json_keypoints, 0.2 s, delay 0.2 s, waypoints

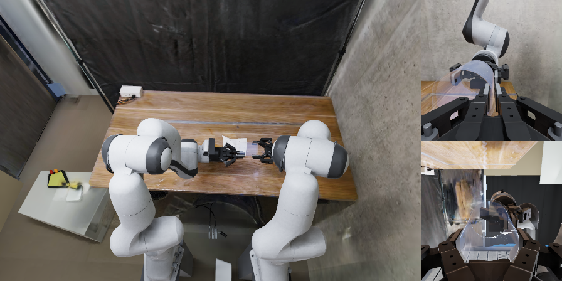R 452 -172 209, 3 100 0, -100 3 -1, 66. L 419 -104 208, 1 -100 0, -100 -1 0, 7. Camera -157 7 1246, 53 3 -85, 5 -100 -1
{"right": {"points": [447.6, -291.6, 209.6, 494.7, -173.1, 209.4, 408.6, -170.3, 208.9]}, "left": {"points": [418.1, 15.5, 208.8, 405.8, -104.6, 208.3, 433.1, -104.3, 208.2]}}

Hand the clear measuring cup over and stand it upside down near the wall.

{"right": {"points": [447.9, -290.3, 208.6, 474.6, -171.0, 208.9, 428.3, -169.6, 208.8]}, "left": {"points": [418.4, 13.7, 209.5, 390.6, -106.3, 209.8, 446.8, -106.2, 209.9]}}
